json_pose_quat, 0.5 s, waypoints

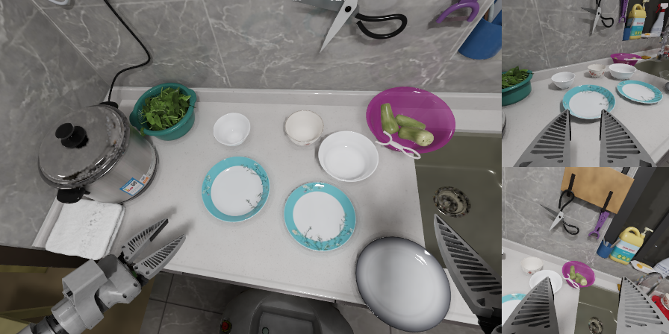R 455 -242 369, 92 -8 -37, 6 -93 35, 118. L 412 285 144, 80 -43 -41, -48 -87 -2, 54. Camera 357 1 694, 39 20 -90, 16 -98 -15
{"right": {"position": [0.455, -0.242, 0.369], "rotation": [0.131, 0.819, 0.127, 0.544], "gripper": 0.118}, "left": {"position": [0.412, 0.285, 0.144], "rotation": [0.127, 0.813, -0.216, 0.526], "gripper": 0.054}}

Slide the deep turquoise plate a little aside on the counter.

{"left": {"position": [0.456, 0.295, 0.093], "rotation": [0.202, 0.781, -0.322, 0.496], "gripper": 0.020}}
